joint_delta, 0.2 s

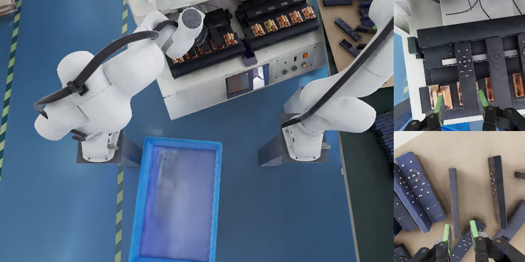R joints -30 26 -7 -112 4 138 61, 500 -847 86, 0 -2 -100, -99 15 0, 33. L joints 54 -32 -106 -132 -19 146 -60, 382 71 133, 33 11 -94, 33 -94 0, 56. Camera -307 12 1258, 23 1 -97, 0 -100 -1

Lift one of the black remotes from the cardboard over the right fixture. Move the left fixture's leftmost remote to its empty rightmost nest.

R498507500510507496508501 L521493479514494499502501
